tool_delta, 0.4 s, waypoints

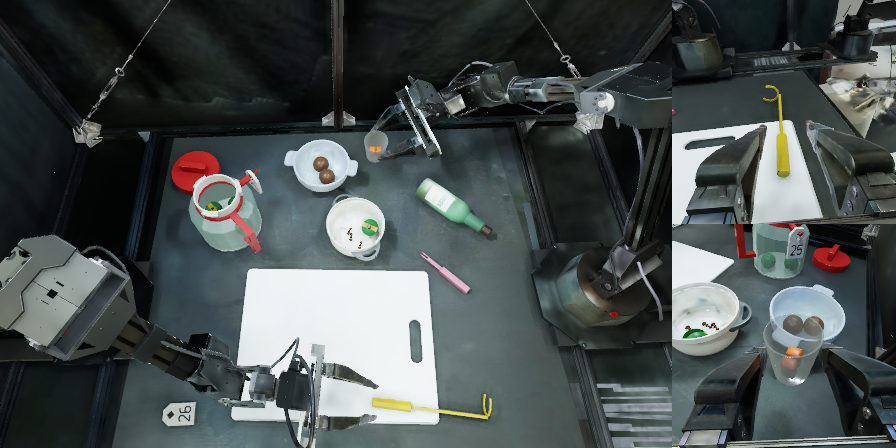R 77 707 522, -88 36 -31, -38 -12 92, 44. L 47 722 43, 99 9 -11, -11 1 -99, 36. Camera 811, -1 90 44, 100 1 0

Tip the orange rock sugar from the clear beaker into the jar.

R577489540489485480456 L500500500500500500501
